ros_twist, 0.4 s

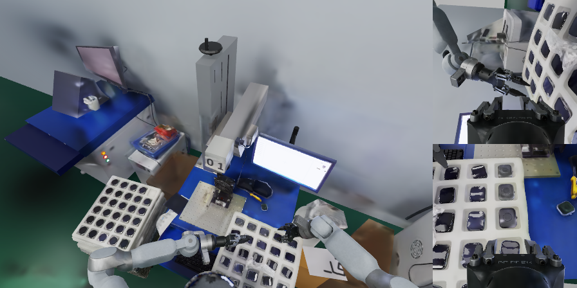R 450 -302 76, 22 48 -85, 92 -39 2, 51. L 386 -143 158, 20 -96 -17, -3 17 -99, 32. Camera -40 -18 1295, 68 4 -73, 5 -100 -1

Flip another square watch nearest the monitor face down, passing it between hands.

right_twist: {linear: {x: -0.011, y: -0.028, z: -0.007}, angular: {x: -0.01, y: 0.00, z: -0.08}}
right_gripper: {position: 0.051}
left_twist: {linear: {x: 0.000, y: 0.000, z: 0.000}, angular: {x: 0.00, y: 0.00, z: 0.00}}
left_gripper: {position: 0.033}
